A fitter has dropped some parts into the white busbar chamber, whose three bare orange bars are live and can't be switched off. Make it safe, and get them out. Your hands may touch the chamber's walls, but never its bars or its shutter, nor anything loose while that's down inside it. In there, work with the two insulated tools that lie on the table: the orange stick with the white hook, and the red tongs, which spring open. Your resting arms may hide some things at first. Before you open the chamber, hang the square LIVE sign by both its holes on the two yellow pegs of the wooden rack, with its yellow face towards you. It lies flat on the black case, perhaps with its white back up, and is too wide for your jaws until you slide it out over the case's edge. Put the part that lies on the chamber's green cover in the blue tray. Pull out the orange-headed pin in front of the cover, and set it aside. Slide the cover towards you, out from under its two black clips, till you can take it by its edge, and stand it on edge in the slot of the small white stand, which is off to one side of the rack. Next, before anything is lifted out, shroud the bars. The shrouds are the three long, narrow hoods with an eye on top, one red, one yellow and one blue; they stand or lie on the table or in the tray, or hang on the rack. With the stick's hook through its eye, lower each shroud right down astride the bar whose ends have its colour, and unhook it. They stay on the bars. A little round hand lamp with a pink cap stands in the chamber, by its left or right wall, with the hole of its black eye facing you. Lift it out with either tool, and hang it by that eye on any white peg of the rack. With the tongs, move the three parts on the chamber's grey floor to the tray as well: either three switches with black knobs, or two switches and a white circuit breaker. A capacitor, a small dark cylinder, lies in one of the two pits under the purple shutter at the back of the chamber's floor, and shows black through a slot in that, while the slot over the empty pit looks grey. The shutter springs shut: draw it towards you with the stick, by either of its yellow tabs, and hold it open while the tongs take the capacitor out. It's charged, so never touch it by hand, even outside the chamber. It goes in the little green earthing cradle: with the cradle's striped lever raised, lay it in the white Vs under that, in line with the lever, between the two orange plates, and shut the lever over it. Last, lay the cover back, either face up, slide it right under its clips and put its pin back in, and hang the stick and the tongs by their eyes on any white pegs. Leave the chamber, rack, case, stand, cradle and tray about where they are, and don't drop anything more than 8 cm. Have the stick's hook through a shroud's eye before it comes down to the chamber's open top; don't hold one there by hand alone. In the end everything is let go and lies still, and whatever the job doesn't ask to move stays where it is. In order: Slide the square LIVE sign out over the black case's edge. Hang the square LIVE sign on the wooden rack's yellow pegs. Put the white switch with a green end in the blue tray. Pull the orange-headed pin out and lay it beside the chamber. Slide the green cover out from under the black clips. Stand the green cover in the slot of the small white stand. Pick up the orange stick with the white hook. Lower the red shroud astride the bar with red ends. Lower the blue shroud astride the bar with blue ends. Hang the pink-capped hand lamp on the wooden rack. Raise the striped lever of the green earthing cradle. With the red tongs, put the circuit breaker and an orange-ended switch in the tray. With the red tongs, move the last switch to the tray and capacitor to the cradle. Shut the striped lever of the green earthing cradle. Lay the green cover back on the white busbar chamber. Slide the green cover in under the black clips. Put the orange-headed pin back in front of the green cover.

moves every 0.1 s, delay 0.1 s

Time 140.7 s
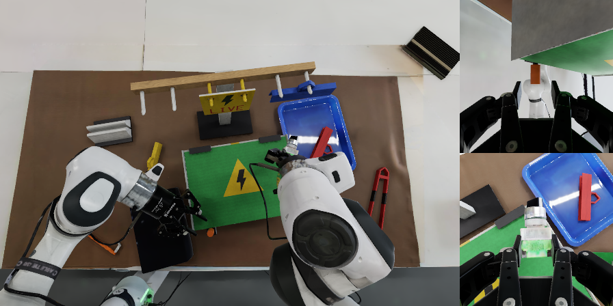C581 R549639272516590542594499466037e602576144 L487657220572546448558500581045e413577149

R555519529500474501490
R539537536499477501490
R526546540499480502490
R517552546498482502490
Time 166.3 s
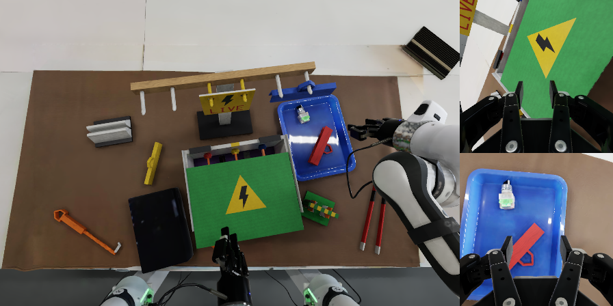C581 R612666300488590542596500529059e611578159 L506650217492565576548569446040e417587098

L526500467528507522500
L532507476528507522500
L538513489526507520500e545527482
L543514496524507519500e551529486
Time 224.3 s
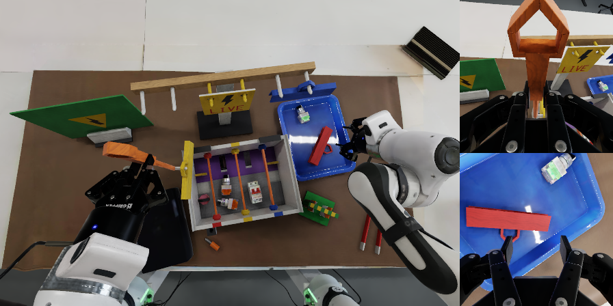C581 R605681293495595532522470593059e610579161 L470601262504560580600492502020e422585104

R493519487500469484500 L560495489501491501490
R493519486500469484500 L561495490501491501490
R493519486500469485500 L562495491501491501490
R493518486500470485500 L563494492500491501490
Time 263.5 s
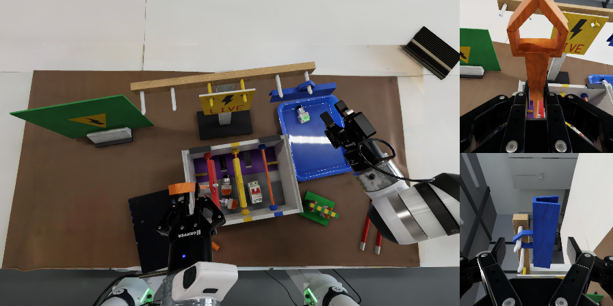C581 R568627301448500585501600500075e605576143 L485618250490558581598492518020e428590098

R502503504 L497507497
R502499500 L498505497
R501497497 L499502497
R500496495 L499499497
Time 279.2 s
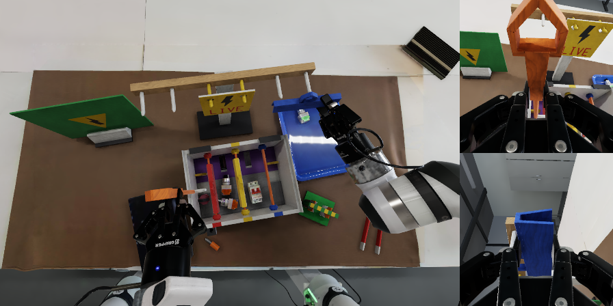C581 R564628306449502586503600500037e605576148 L477613247490559580598492517020e422591094

R503493484500499503490
R503493484500499503490
R503493485501499503490
R504493489
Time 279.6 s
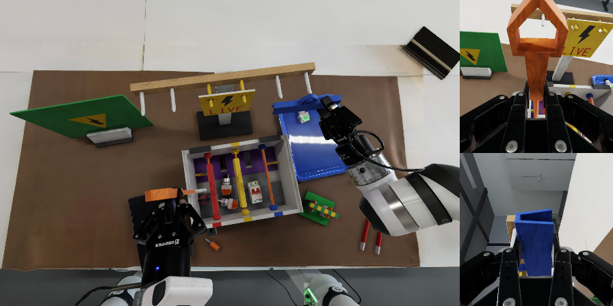C581 R564627304448501586501600500037e605576146 L477613247490559580598492517020e422591094

R503495493
R502497498
hold
R500501504
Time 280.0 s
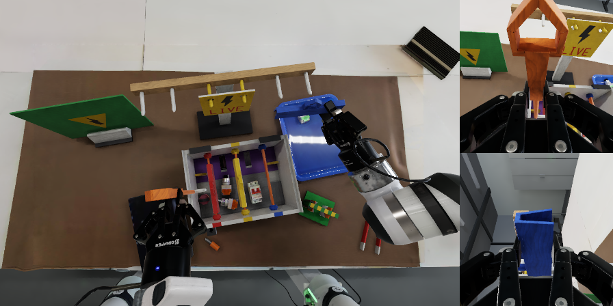C581 R564625301448499586500600500037e605576142 L477613247490559580598492518020e422591094

R500502505
R500502505
R500502505
R500502505
R500502505
R500502505
R500502504
R499502504
R499502504
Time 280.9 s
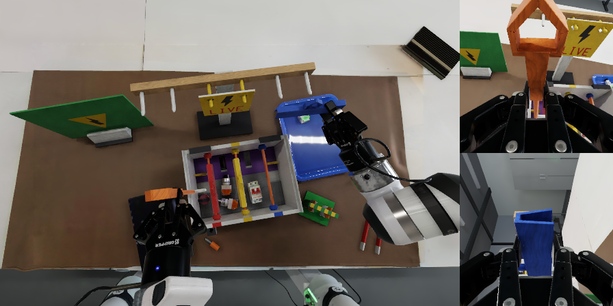C581 R565626301448499586500600501037e605576143 L477613247490559580598492518020e422591093

R499501503
R499500502
hold
hold
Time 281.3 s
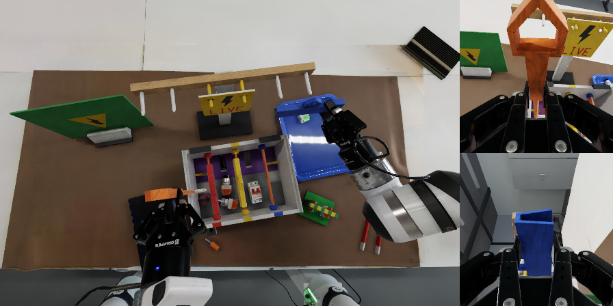C581 R565626302448500585500600500037e605576144 L477613247490559580598492518020e422591093

hold
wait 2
R514501498499498499490 L511500492
R528501497498497498490 L521500485500501500490
R547501495497495498490 L540500472500502500490
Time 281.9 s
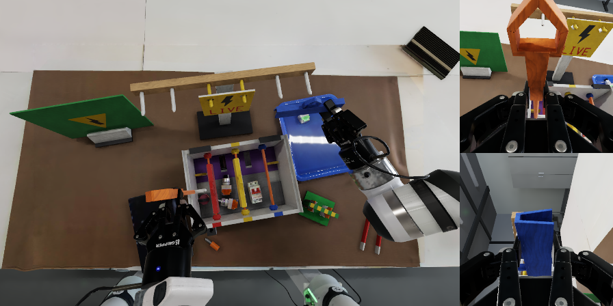C581 R566626302447501585501600500037e605576144 L478614246490559580598492517020e422591093

R560500492497494498490 L555498461500503500490
R566501486496492497490 L565496454500504499490
R567503480495490497490 L570495452499504499490
R558506463493486495490 L570496452499504499490
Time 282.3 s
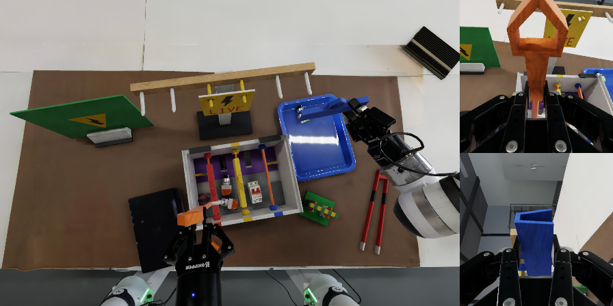C581 R586627302439508579507600495037e608576144 L495614234492557582599493515020e424593090

R548508448492483493490 L571496453498504498490
R528510431491481492490 L571497454497504498490
R512509419490480492490 L572497456497504498490
R498508411490479491490 L572502458496504497490
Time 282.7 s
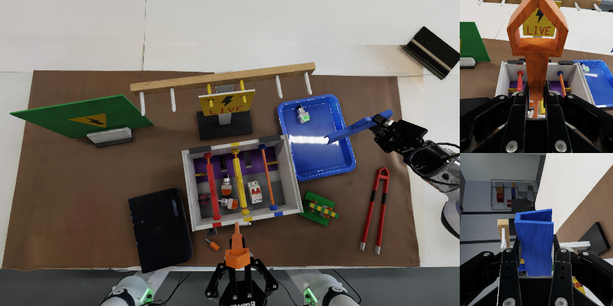C581 R599632291428521566517598488037e610575142 L512614220493555583599494512020e426595089

R492508408490479491490 L573506459495505497490
R491507407491479491490 L566510464495506497490
R492508408491479491490 L560512469494506497490
R493509410491479491490 L548511476494505497490
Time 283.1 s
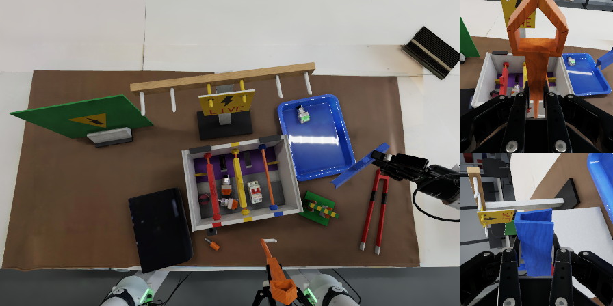C581 R599637267418537543533593483037e609576133 L531617208496553585600495508020e433598088

R493509411491479491490 L540509480493505497490
R490509416491479492490 L532506485493504496490
R487509419491479492490 L527504487493504496490
R481509426491479491490 L522502489493504496490
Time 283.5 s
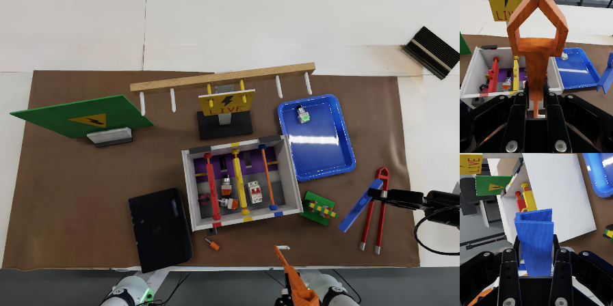C581 R599642242415551517548586482037e608576126 L540622203498552585600496505020e437599089

R475510432491479491490 L519501490493504496490
R466511441491479491490 L516499492493503496490
R458513448492478490490 L514497493493503496490
R452514454492477490490 L513496495493503496490
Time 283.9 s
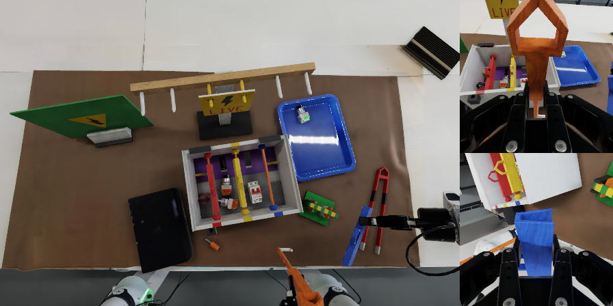C581 R594647224421560491561578484037e606577123 L543623201499553585600496504020e438600089

R449515458491477490490 L512496495493502496490
R450516463492479491490 L512496496493502496490
R454517467493481493490 L511496496493502496490
R463518476496487496490 L509496497494502497490
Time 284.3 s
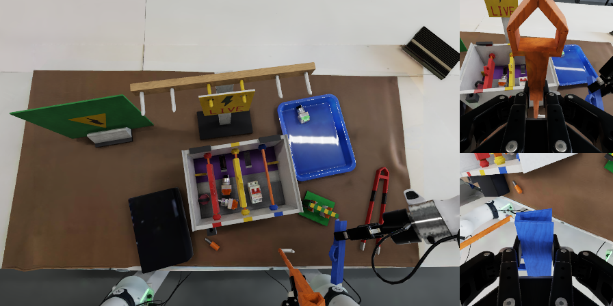C581 R580653214433567467573568492037e605577123 L544623200500554584600495504020e438599090

R471518484497492499490 L506497498496502498490
R479518492499497501490 L503499498497502500490
R483517497
R485514499501500503490 L500501498
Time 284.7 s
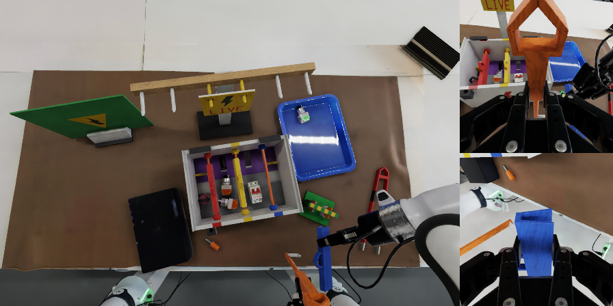C581 R573658209440569459576564496037e604577123 L546622200503558582600491503020e438597092

R484511499501500504490 L499501498
R485506499501500504490
R487502500501500504490 L498499500
R488500500502500505490 L498499500
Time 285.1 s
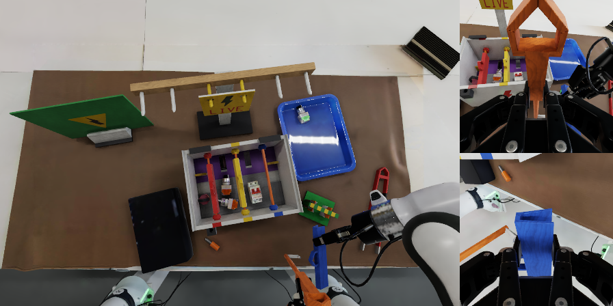C581 R571661208441569458577563496037e604577124 L546622200503559581600492502020e438597093

R488499501502501505490 L498499500
R489499501502501505490 L498499500
R488499501502501505490 L498499500
R490499500501500504490 L498499500
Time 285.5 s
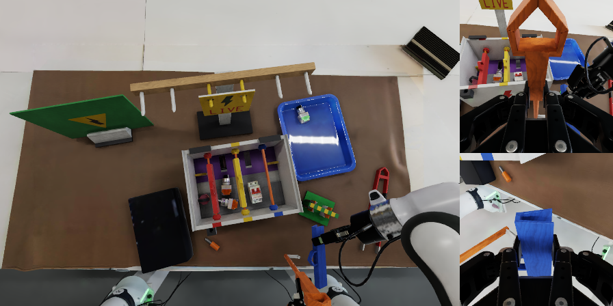C581 R570661209440569459577564496037e605577124 L546622200503559581600493502020e438597093

R494499499501500503490 L498499500
R497498499 L498498501
L498499501
L498499501
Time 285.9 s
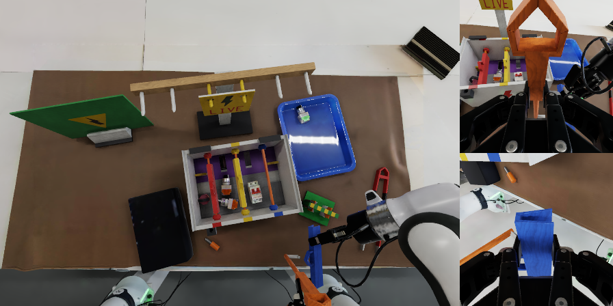C581 R568661209438567459575566496037e605577124 L546622199503558581600493502020e438597092

L498499501
L498500502
L498500502
L499501501
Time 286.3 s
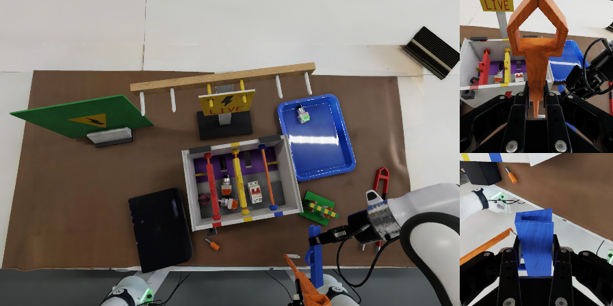C581 R568661209438567459575567496037e605577124 L546622200502557582600493502020e438598092

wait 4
R499502499
R497503498
R495505498
R494506499
R493507499500500500490
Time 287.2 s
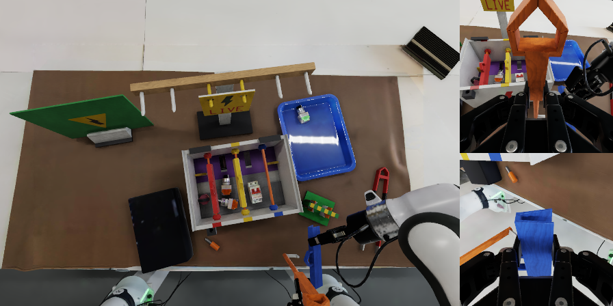C581 R568662208438567459574567496037e605577124 L546622200502558582600493502020e438598092

R493507499
R494507500
R494507500499500500490
R496505501
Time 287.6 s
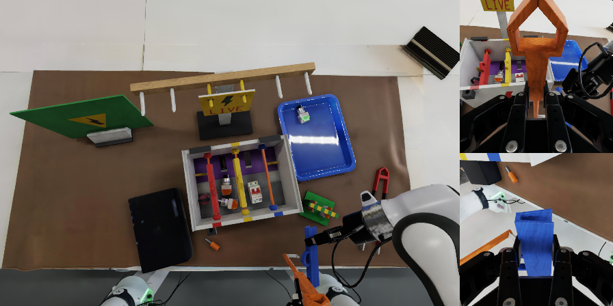C581 R566663208438567459574567496037e605577124 L546622200502558582600493502020e438598092

R497504501
R498503502
R498503503
R498503503
R498502503
R499502502
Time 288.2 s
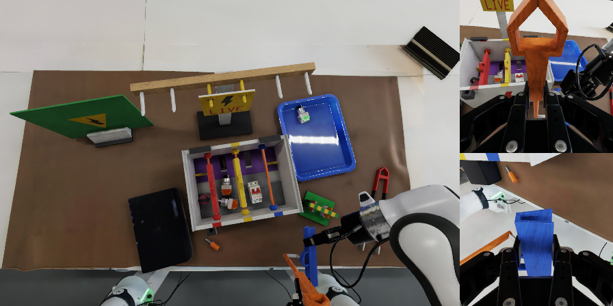C581 R565664207438566459574567496037e605577124 L546622200502558582600493502020e438598092

R499502502
R500502502
R500501502
R501501502
R501501502
hold
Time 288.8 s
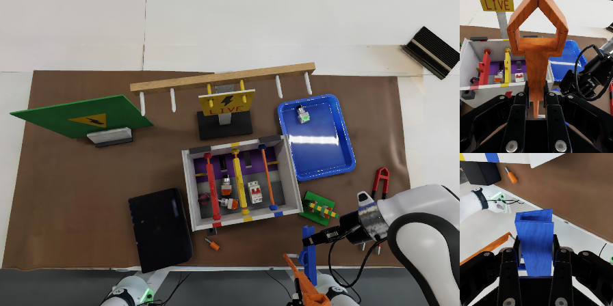C581 R565665208438567458574567496037e605577124 L546622200502558582600493502020e438598092

hold
R501498502
R501498502
R501497502
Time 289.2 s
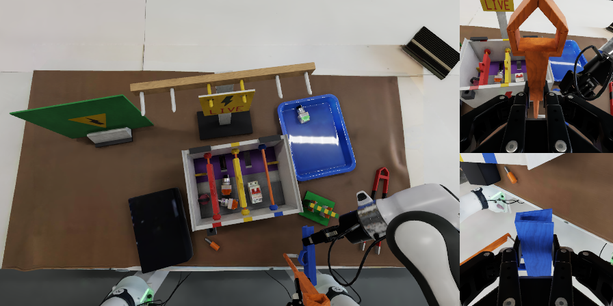C581 R565665208438566458574567495037e605576125 L546622200502558582600493502020e438598092

R501498501
R501498501
hold
hold
R499501499
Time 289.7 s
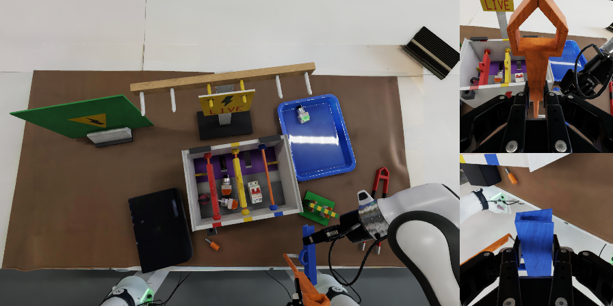C581 R565665208438566459574567495037e605576125 L546622200502558582600493502020e438598092

R498502499
R497503499
R496504498
R495505499
R495506499
R495507499
R495507499
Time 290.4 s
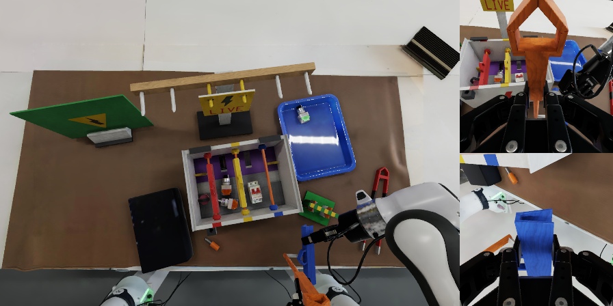C581 R564665208438566458574567495037e605576126 L546622200502558582600493502020e438598092

R495508499
R495508499
R494509498
R494510498
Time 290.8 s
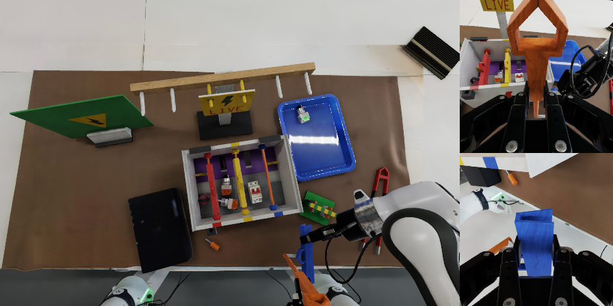C581 R563666209438566458574567495037e605576127 L546622200502558582600493502020e438598092

R493510497501500504490
R492510497501500508490
R492510496501500511490
R494511497501500513490
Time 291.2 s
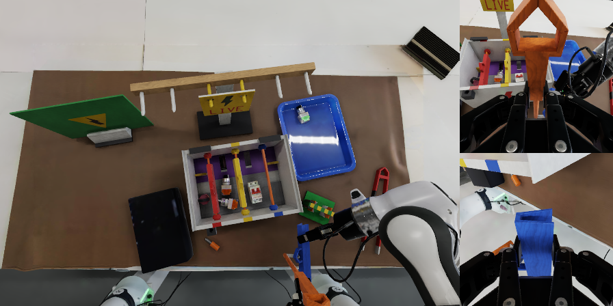C581 R561667209434562458570571495037e605576129 L546622200502558582600493502020e438598092

R495510497501501515490
R495510497501501516490
R495509496500500516490
R494509495500500515490
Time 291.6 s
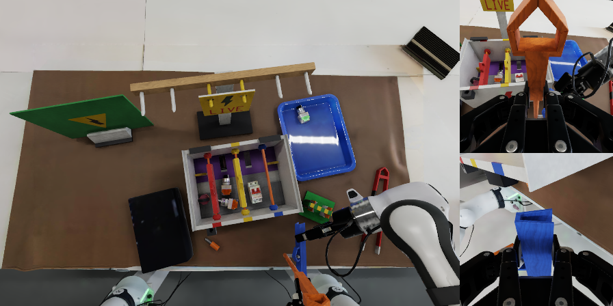C581 R560670209425553459559581495037e607576133 L546622200502558582600493502020e438598092

R493507494500499516490
R492506493500499516490
R492505493499499516490
R492504493499499516490
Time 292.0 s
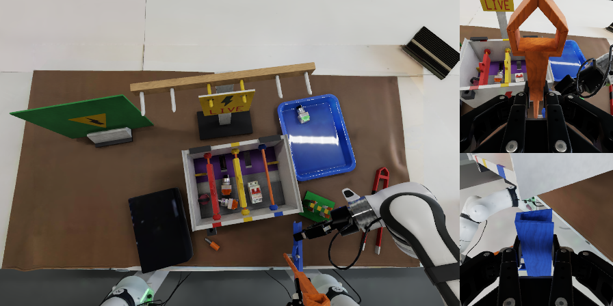C581 R558671210419542460548588495037e608575138 L546622200502558582600493502020e438598092

R492504493499499516490
R492504493499499516490
R492504493499499516490
R492504493500499516490
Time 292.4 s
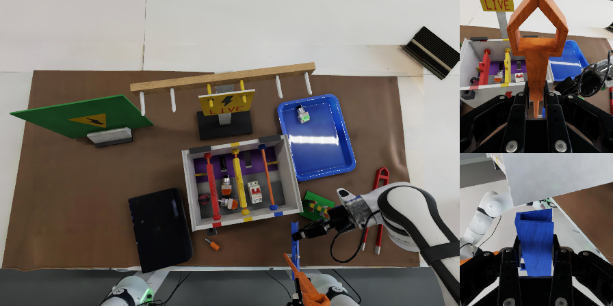C581 R557672210413529460534594495037e610576145 L546622200502558582600493502020e438598092

R492504493500499516490
R493504493499499515490
R493504493499499513490
R494503493499499511490
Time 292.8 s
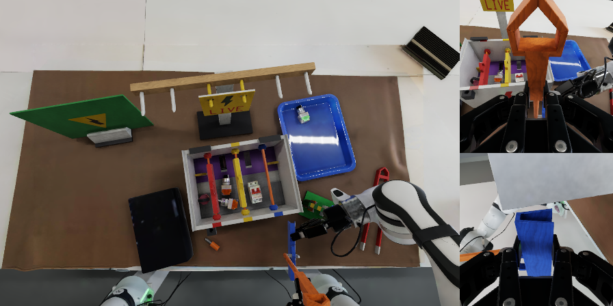C581 R555672209410516460519598496037e611577153 L546622200502558582600493502020e438598092

R495502494499499509490
R496501495499499507490
R497500495500499504490
R498500496
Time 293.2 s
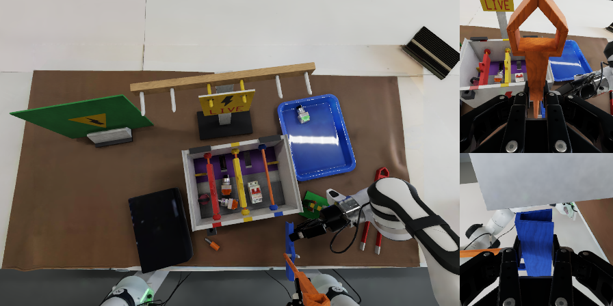C581 R554673209409508460510599495037e612578158 L546622200502558582600493502020e438598092

R498499496
R498499495
R498500495
R498500496
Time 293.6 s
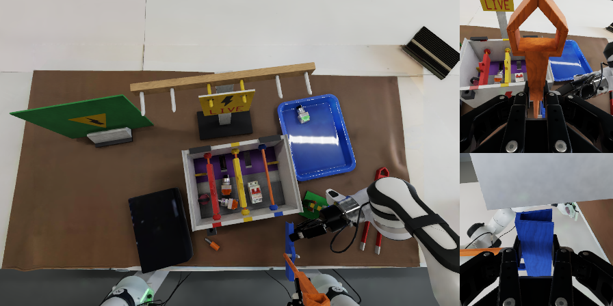C581 R554673209409507460510599495037e612578159 L546622200502558582600493502020e438598092

R499501497
R500501497
R500501498
R501501498
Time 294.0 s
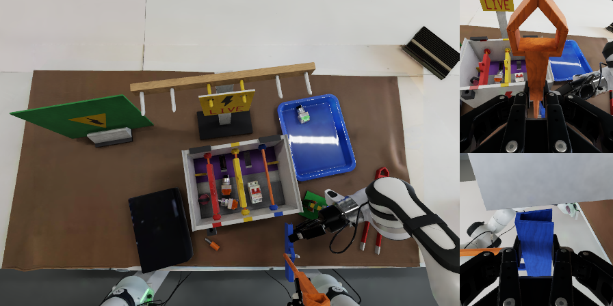C581 R553673208409507459509599496037e612578159 L546622200502558582600493502020e438598092

R501501498
R501501498
R500501498
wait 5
R501500500500500500528
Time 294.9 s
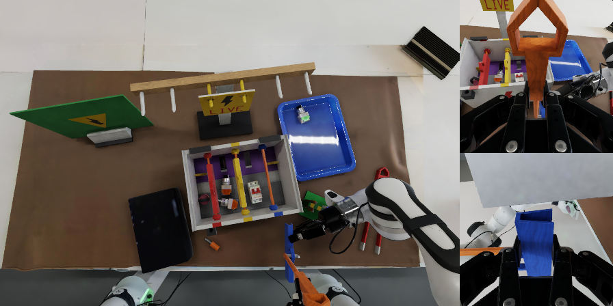C581 R553673208409506459509599495037e612578159 L546622200502558582600493502020e438598092

R501500500500500500528
R501500500500500500528
R501500500500500500522
R501500500500500500510
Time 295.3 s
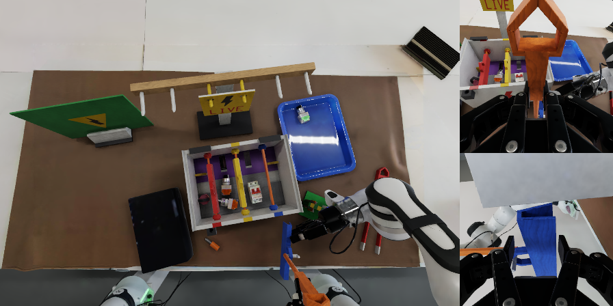C581 R553673208409506459509599495065e612578159 L546622200502558582600493502020e438598092

hold
hold
hold
hold
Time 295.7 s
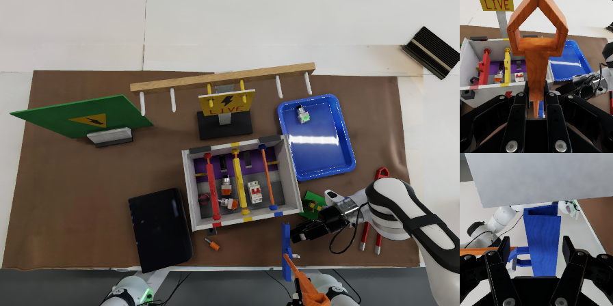C581 R553673208409506459509599495065e612578159 L546622200502558582600493502020e438598092

hold
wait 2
R509500504
R517499507
R525498510
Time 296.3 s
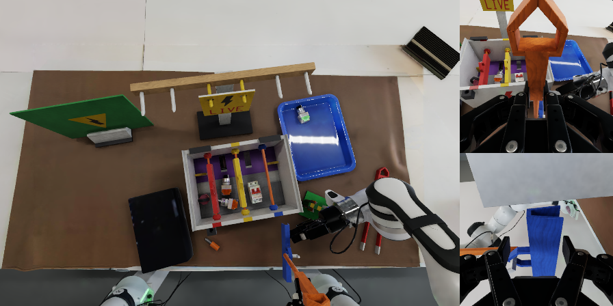C581 R554673208409506460509599495065e612578159 L546622200502558582600493502020e438598092

R529498514
R527499515
R523500514
R518501511
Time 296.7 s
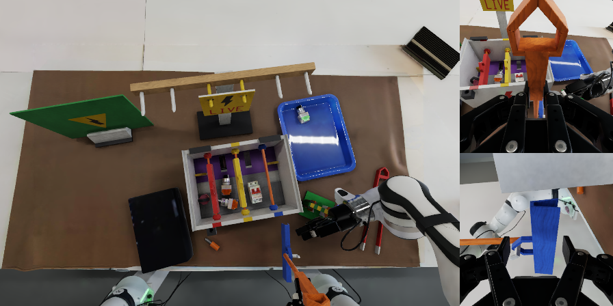C581 R562672211408507461509599495065e614578160 L546622200502558582600493502020e438598092

R514502509499497500500
R509502507499497500500
R505502505
R503502504
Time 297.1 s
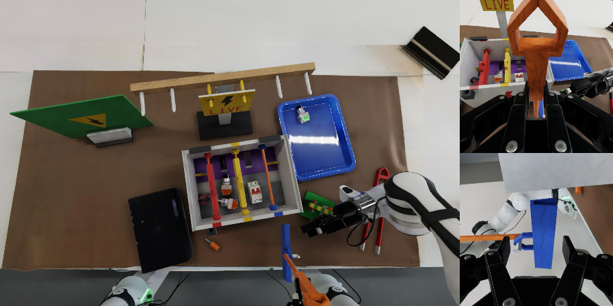C581 R565672213408506461509599495065e615579162 L546622200502558582600493502020e438598092

R502502503
R502501502
R502501502
R502501502
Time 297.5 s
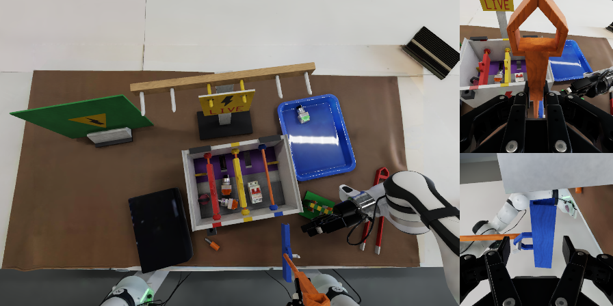C581 R566672213408506460509599495065e615579163 L546622200502558582600493502020e438598092

R501501502
hold
hold
hold
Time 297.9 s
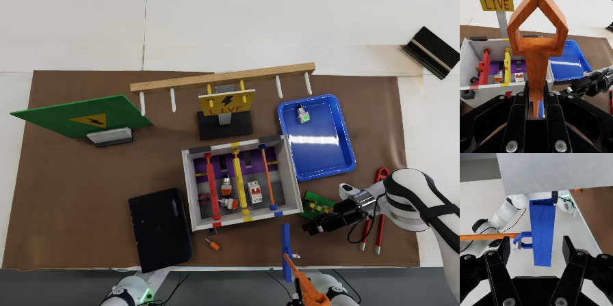C581 R566672214409506459509599495065e616580164 L546622200502558582600493502020e437598092

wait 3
L492489496
L483478492
L471463490
L460453489
